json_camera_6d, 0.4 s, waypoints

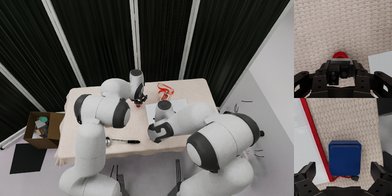R 89 218 1154, 0 56 83, -9 83 -56, 85. L -64 32 1316, 0 56 83, 100 4 -3, 32. Camera 1156, 0 -56 -83
{"right": {"position": [0.089, 0.218, 1.154], "rotation": [0.996, 0.075, -0.055, -0.093, 0.825, -0.557], "gripper": 0.085}, "left": {"position": [-0.064, 0.032, 1.316], "rotation": [0.052, -0.828, 0.558, 0.999, 0.043, -0.030], "gripper": 0.032}}

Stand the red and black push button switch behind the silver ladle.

{"right": {"position": [0.089, 0.218, 1.154], "rotation": [0.996, 0.075, -0.055, -0.093, 0.825, -0.557], "gripper": 0.085}, "left": {"position": [-0.065, 0.004, 1.273], "rotation": [0.051, -0.827, 0.560, 0.999, 0.042, -0.029], "gripper": 0.000}}
